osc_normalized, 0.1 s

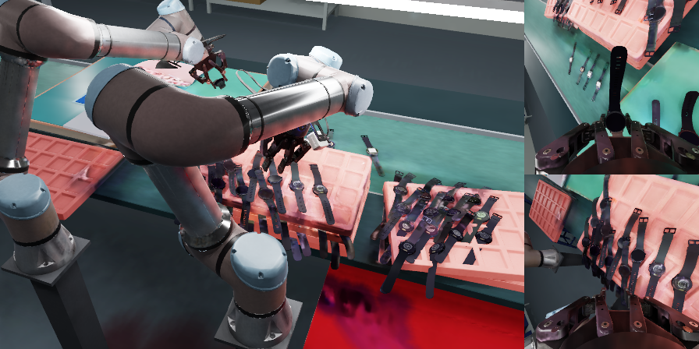R 300 -235 239, -25 31 -92, 55 -74 -40, 40. L 734 112 225, 28 -37 -89, -57 68 -46, 42. Camera -601 -525 940, 75 27 -61, 34 -94 0

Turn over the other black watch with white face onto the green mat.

[-0.071, -0.043, -0.072, -0.082, -0.063, -0.006, 0.09, 0.116, 0.088, -0.083, 0.108, 0.082, 0.013, 0.94]
